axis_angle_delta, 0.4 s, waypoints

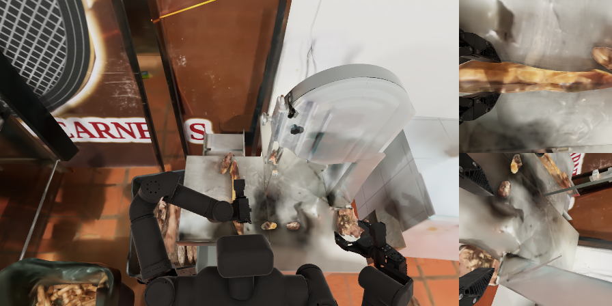R 270 -434 674, 74 31 -60, 40 -92 2, 108. L 373 -8 542, 34 4 -94, 8 -100 -1, 50. Camera -96 40 1735, 55 -1 -83, 1 -100 1

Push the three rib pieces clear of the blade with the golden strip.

left position: 0.1 -0.4 -0.4; rotation: -0.11 -0.30 -0.95 3.3; gripper: 0.9
